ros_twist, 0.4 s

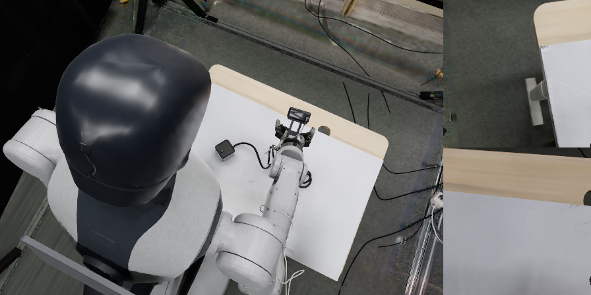R 457 -240 162, 81 13 -57, 15 -99 -1, 121. L 457 241 174, 80 -12 -58, -13 -99 3, 121. Camera -7 -178 1291, 24 11 -96, 44 -90 0

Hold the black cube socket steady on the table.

right_twist: {linear: {x: -0.057, y: 0.024, z: -0.013}, angular: {x: 0.05, y: 0.11, z: -0.13}}
right_gripper: {position: 0.121}
left_twist: {linear: {x: -0.058, y: -0.088, z: -0.011}, angular: {x: 0.03, y: 0.01, z: -0.51}}
left_gripper: {position: 0.115}
